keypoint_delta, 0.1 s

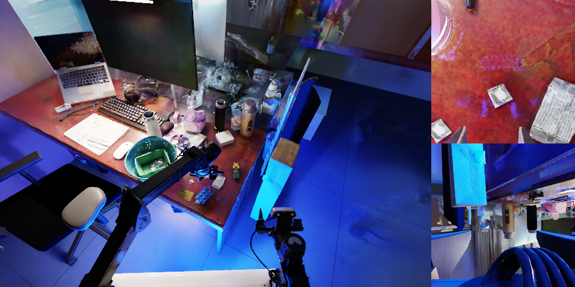R 223 751 303, -4 27 96, -100 -4 -3, 88. L -42 782 485, 4 94 34, 98 2 -17, 37. Camera 839, 1 76 65, 100 -1 0

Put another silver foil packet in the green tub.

R500500500504500500495500500 L513517500489496522478497498
